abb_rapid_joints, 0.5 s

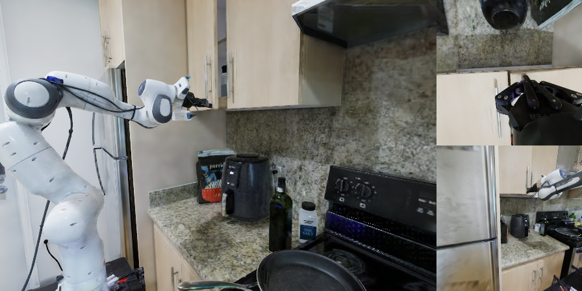R joints -22 -31 31 -132 6 184 9, 589 141 605, 98 5 -19, -4 100 1, 0. Camera -46 -740 552, 61 78 -13, 79 -62 -2
MoveAbsJ [-21.7,-31.4,31.2,-131.9,5.8,183.9,9.3], vmax, fine, tool0;
g_MoveTo 0.0;

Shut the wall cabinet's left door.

MoveAbsJ [-23.4,-22.3,30.9,-124.5,3.4,185.9,6.7], vmax, fine, tool0;
